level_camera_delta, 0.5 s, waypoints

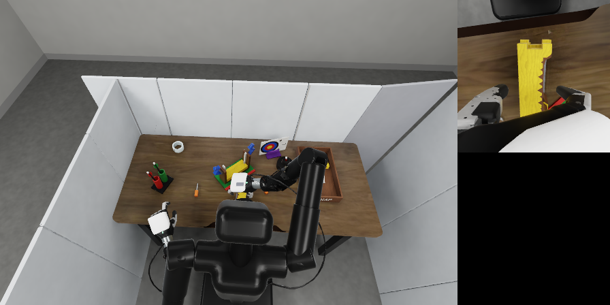R 50 1107 514, 0 100 0, -98 0 18, 69, tips -5 94 187, -5 182 182, -14 122 115, -33 124 111, -52 127 109. L -286 1122 452, 17 50 85, -43 -74 52, 39, tips 10 112 182, 8 171 178, 17 124 115, 36 124 110, 55 128 108. Camera 1253, -1 82 57, 100 1 0

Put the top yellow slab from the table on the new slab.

R503551501499500500499t500500500i500499500 L500500500500500500507t500500500i500500500
